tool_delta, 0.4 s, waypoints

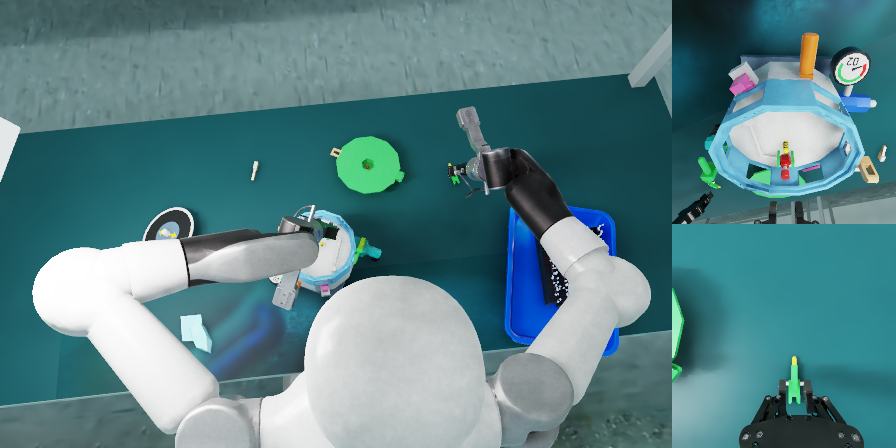R 307 1208 624, -12 87 47, 97 0 24, 20. L -42 1061 407, 17 87 46, -93 0 36, 21. Camera 1260, -1 93 36, 100 1 0

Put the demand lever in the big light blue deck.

R496502538500500500499 L500500500500500500501
